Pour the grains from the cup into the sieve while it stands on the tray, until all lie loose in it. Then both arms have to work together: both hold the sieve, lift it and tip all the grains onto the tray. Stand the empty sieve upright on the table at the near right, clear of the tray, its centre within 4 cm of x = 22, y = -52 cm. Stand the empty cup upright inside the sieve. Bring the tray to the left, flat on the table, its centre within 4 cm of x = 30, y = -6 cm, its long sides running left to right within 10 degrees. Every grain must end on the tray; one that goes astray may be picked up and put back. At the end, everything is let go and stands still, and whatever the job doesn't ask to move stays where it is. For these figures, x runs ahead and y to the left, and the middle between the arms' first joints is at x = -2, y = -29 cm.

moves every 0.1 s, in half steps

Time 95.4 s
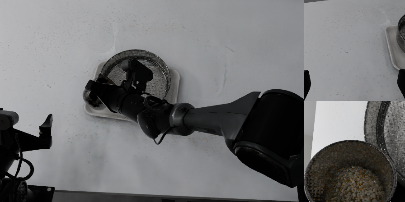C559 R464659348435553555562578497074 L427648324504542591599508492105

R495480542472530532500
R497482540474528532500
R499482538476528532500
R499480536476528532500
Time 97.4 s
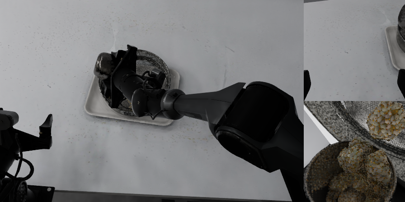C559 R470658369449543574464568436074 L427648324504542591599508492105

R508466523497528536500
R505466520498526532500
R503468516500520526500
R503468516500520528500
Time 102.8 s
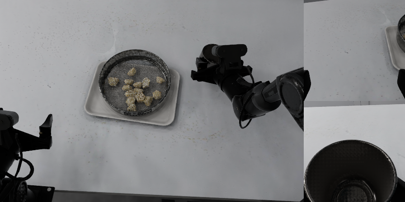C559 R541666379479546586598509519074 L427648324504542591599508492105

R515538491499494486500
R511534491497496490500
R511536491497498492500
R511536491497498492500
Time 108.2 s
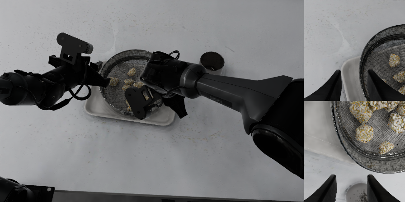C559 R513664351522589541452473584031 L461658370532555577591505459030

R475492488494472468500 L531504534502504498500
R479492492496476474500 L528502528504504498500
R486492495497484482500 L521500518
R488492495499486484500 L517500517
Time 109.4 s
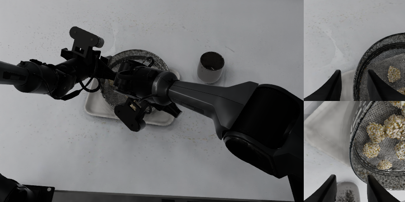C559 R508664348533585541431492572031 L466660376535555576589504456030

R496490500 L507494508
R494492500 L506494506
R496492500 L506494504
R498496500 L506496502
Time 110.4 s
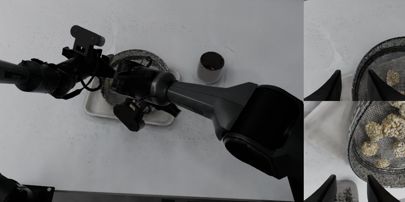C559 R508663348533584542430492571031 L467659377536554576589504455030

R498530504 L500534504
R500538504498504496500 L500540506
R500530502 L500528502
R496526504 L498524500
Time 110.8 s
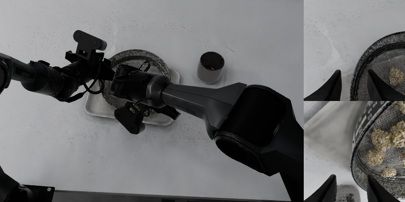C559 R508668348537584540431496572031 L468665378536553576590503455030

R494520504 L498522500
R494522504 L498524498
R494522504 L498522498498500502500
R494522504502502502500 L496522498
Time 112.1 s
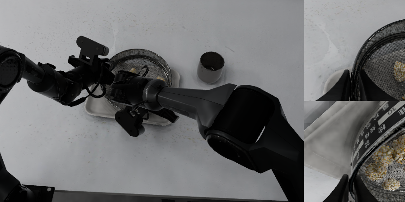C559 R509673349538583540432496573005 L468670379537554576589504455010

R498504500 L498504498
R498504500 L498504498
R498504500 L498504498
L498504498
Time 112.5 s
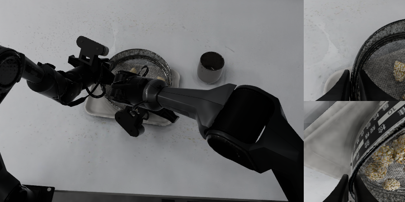C559 R509673349538583540432496573005 L468670379537554576589504454010

L498502498
hold
hold
L500504498
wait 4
R494490498501508514495 L504474506499506512491
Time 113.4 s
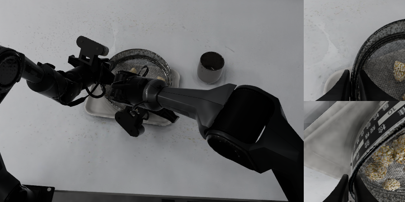C559 R509673349538583540432496573005 L468670379537554576589504454010

R486478495500516524495 L507446514500514524491
R486478495500516524495 L507446514502514522491
R477468494500520532495 L507430516504516530491
R473458494501524538495 L509412519507520536491
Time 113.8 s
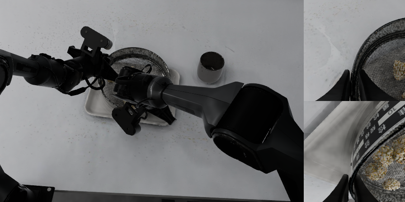C559 R506673347530588537437489577005 L468665380534562571584514448010

R480460497502520532495 L509422517508516527491
R474460496503522534495 L509420517508518529491
R466464495503522540495 L509420515509520533491
R456464495502524548495 L507414518507522544491
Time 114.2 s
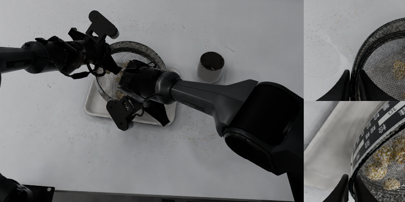C559 R501670346517592535448478583005 L468656382529568568574529440010

R448464498502524552495 L505414516508522548491
R444466498502522554495 L503418516510520547491
R442468498502522554495 L505422514510520547491
R440468500504522554495 L505426512510520549491
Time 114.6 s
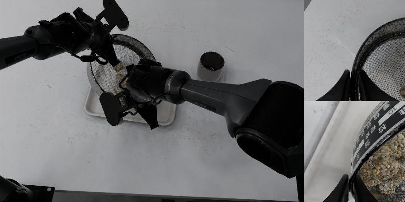C559 R492669345496594534465466587005 L468648383517574565558546432010

R438466503504522556495 L507428512512520549491
R438466505504520556495 L509432511512520549491
R438468507504522556495 L513440509512520547491
R438468509504522556495 L517444511512522547491
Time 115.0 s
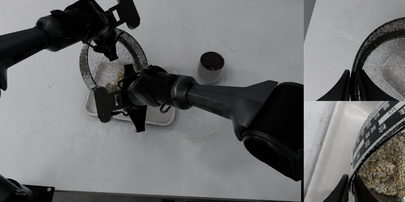C559 R482669345474589538483457589005 L469641384502576565536560429010

R441468510504524556495 L521448510514524547491
R443468510506524556495 L525452508514524547491
R445468512506524554495 L529456506513524545491
R449468514506524552495 L531462506513524543491
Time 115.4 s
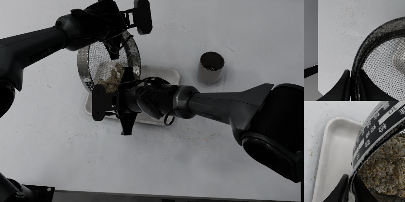C559 R474668345457579544503453588005 L472637385491573567512568428009

R451468516506524550495 L531466506513524541491
R457468517506524548495 L534470503515524537491
R463468519507524546495 L538472503515524537491
R469466518507524546495 L542472501515524535491
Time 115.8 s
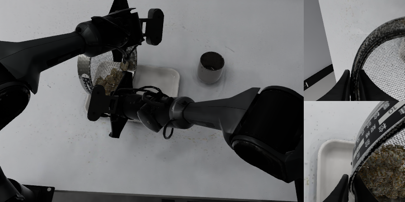C559 R468669346447568551522453585005 L476637384484568571490571430009

R473464520507526546495 L546474499514526533491
R475462518507526544495 L546474497514526533491
R477460520509526543495 L548474494514526531491
R481456519509526543495 L550474492514524531491
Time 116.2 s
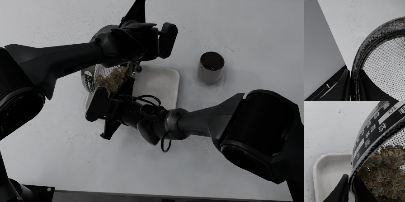C559 R465668347443556560540455580005 L483638383482563576469570435009

R483454519509526543495 L551472490516524531491
R487450519511524543495 L551472488516524531491
R490448521513524543495 L551472486516524531491
R491448519513524543495 L551474484516524531491
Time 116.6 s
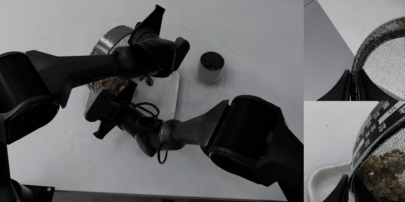C559 R464666348442543569555459573005 L490638380481556581450566443009

R493446519513524543495 L551476482516524531491
R495446518513524543495 L551478480516524531491
R497446518513524543495 L551482480516524531491
R497444518513524545495 L547484478516522531491
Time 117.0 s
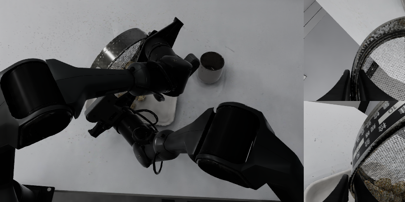C559 R464664350444530578569465563005 L498639376483548586434559454009

R495444518513522545495 L543486479516522531491
R493448515511516537495 L527482488514516523491
R489444519511516537495 L519484493514514523491
R488442523509516539495 L516486495512514525491
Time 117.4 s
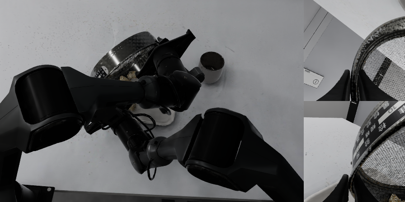C559 R463662351448518583579472555005 L502640374485542590423552463009

R487444519509514535495 L512484497510512521491
R487446519504510530495 L506482504507508516491
R485450517504506524495 L499480508505506512491
R483450519504504524495 L495480510505504510491
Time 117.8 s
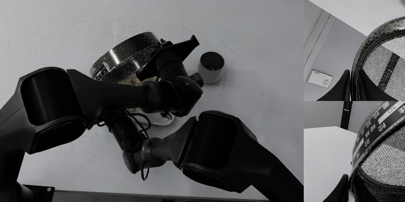C559 R462659353451513586583478551005 L504640374485539591417545467009

R483452519502504522495 L495482510505504508491
R483452519502504522495 L495482512505504508491
R485454519501504520495 L495482512504504506491
R489458517501504518495 L497482510
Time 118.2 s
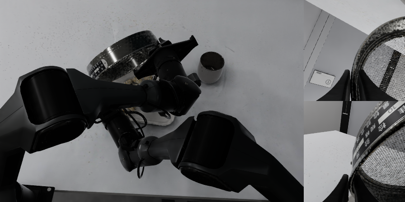C559 R460657355451511586585482550005 L503640374485538591415542468009

R493462515501502516495 L499482508
R495464512501502514495 L501482508
R497464512501502514495 L502480506
R497464512501502514495 L500482506
R497466510501502514495 L500484506
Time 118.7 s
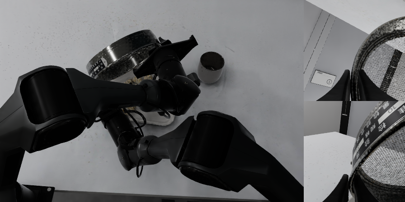C559 R459656355451510587585483550005 L503640375485538591414541469009

R497470508501502512495 L500486504
R498474506501502510495 L500488502
R498480504499500508495 L500492500
R498484502499500508495 L502494500
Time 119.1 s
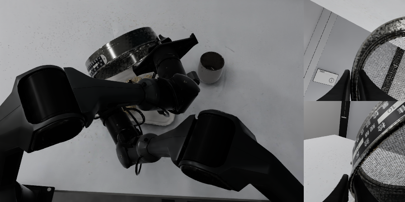C559 R459654356451508587586484549005 L503638375486537592413540470009

R500488500498500506495
R500492500
R500494500
hold
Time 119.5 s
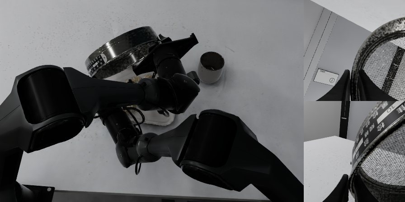C559 R459654356451508587586486549005 L503638375486537592413540471009

hold
hold
hold
R499502492495492488495 L486488507495490484491
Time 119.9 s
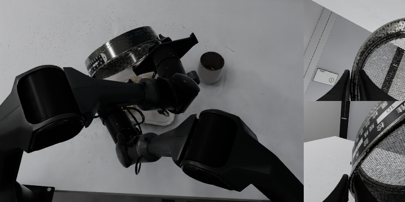C559 R459653356451508587586486550005 L502638376486537592414541470010

R499506484492484475495 L473476514490482471491
R500510476489476463495 L461468517485476463491
R502516472489472457495 L455468517483472459491
R506520469487472455495 L455476515483472457491
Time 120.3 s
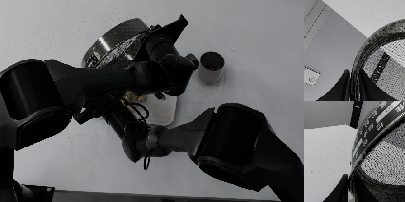C559 R459653353443523579576477561006 L496633378481545587428554457010

R510522471487472455495 L457482513481474457491
R516522471488472453495 L459486511481474457491
R520522470488472453495 L461490509483474457491
R526522470488472453495 L464494507483476457491
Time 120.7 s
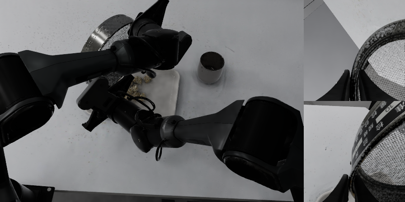C559 R460655348439540568561469573006 L489630380479555581447563443010

R530522470488472453495 L464498505483476457491
R534522469488472453495 L468502502483476457491
R538520471488472453495 L472504500483478457491
R544520473488472453495 L476508498483478457491
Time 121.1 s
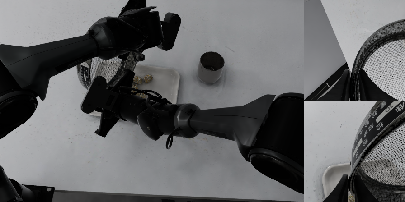C559 R466657342442561554538462584006 L482629380482567572475568431010

R546518473488472453495 L478510496485478457491
R548516474488474453495 L479512494485480457491
R550514472488474453495 L481514491485480457491
R554514472488474453495 L485520487485480457491
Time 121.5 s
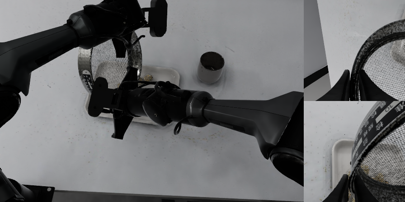C559 R474657338451577542517461591006 L478630379490575565502566425010

R556512472488472453495 L489522485485480455491
R560508469488472451495 L493524482485482455527
R562504469486474451495 L495526480487482455527
R566506471488472447496 L500524476487486459520
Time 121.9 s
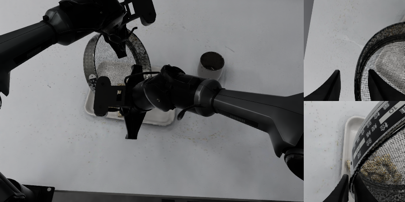C559 R483656333465589530505469595005 L475632377501580560534556425034

R570514473494462442495 L506528467485494465500
R572520477496458440496 L511526463484496469500
R573526481495458438496 L515524459484496469500
R577532484493460436496 L517522459484496471500
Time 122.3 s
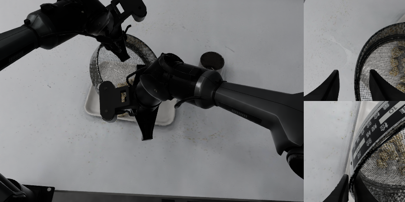C559 R492655330484596523489475596005 L476633372513582556555541427035

R583542484491462436496 L517524459484496473500
R592548475487470439496 L509530463482494479500
R600546469484478441496 L502536470483492483500
R590540469484482449496 L498534476487496489500
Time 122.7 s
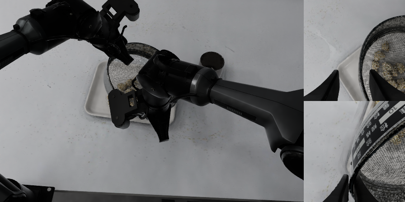C559 R504657328505598518480483596005 L476636367520584551570524433035

R596540463484488453496 L493536482488496495500
R601542456483492457496 L489538487490496497500
R609538452483496457496 L485542487488496499500
R587528461485494465496 L491538489492502501500
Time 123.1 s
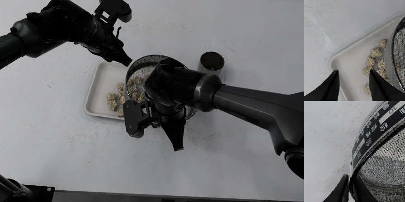C559 R515660323520597513484490598005 L474639366519585548579516441035

R588522463486496469496 L489538491490502503500
R595522461486500471496 L487542493490500503500
R607526454484504469496 L481548493488496503500
R589524461484500471496 L487544491490502505500
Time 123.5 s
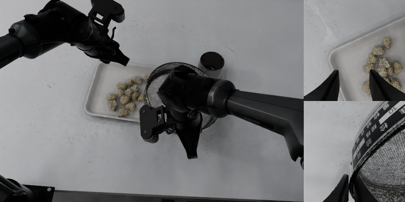C559 R526662319527596508494494600005 L471642366518586547585511449035

R589522459484500471496 L485550491488502505500
R595520455486502471496 L485554491488500505500
R609522450484508469496 L481560491486496505500
R589520459484502473496 L487550491488502507500
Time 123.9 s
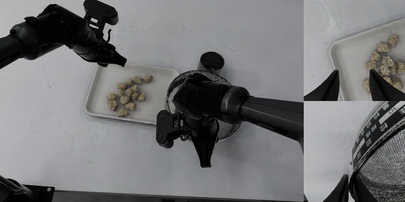C559 R536664313534594502507496600005 L468647365515588545590506457035

R589520459484502473496 L483552493486502507500
R595522455484506473496 L479554494486500507500
R605524450482510471496 L475560492484496505500
R599532453482510473496 L473566488482492505500
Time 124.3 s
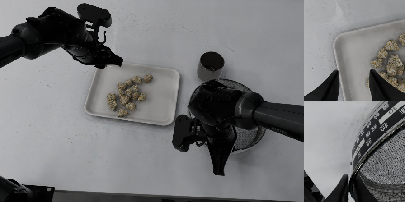C559 R547666308540592495521497598005 L464651366512590541594503467035

R585534458482508477496 L473566488482492505500
R571532463483504481496 L475562490484494505500
R562528467483498481496 L479556490486498505500
R548526472483492483496 L483550489488502505500
